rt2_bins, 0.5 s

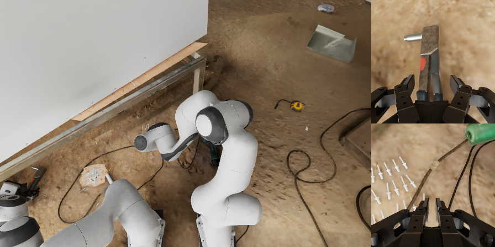R 442 73 45, 47 -27 -84, -46 -89 2, 12. L 211 780 25, 61 1 -79, -29 -93 -24, 58. Camera -176 -9 1205, 53 -3 -85, -6 -100 0

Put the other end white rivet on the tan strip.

0 128 128 128 128 128 128 218 128 128 128 128 128 128 81
